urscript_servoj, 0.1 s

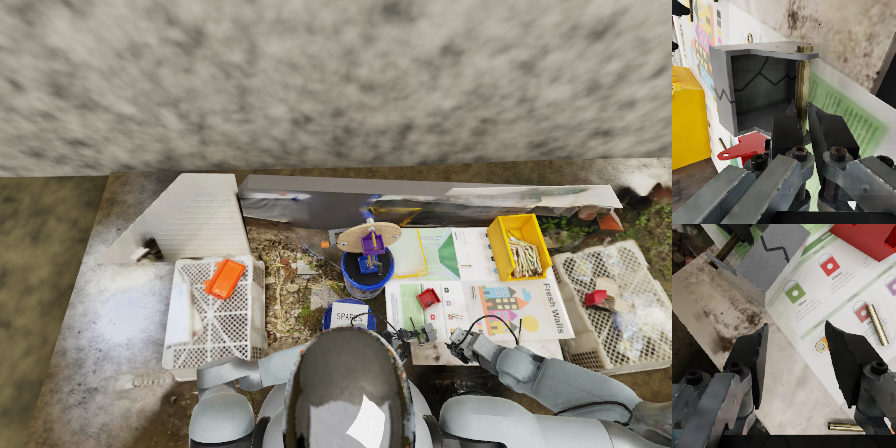R joints -41 -14 -49 126 43 -9 2, 234 -334 83, 37 26 -89, 78 -61 14, 36. L joints 40 -70 46 -97 68 -2 27, 259 -244 28, 21 -79 -57, -14 55 -82, 8. Camera 59 8 1267, 44 1 -90, -1 -100 -2
servoj([-0.7166, -0.2388, -0.8483, 2.2061, 0.7536, -0.1519, 0.0288]) # right
rq_move(157) # right
servoj([0.7020, -1.2185, 0.8106, -1.6898, 1.1882, -0.0431, 0.4713]) # left
rq_move(234) # left

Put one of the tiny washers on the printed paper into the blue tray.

servoj([-0.7305, -0.1982, -0.7230, 2.1737, 0.6655, -0.2924, -0.1201]) # right
rq_move(255) # left
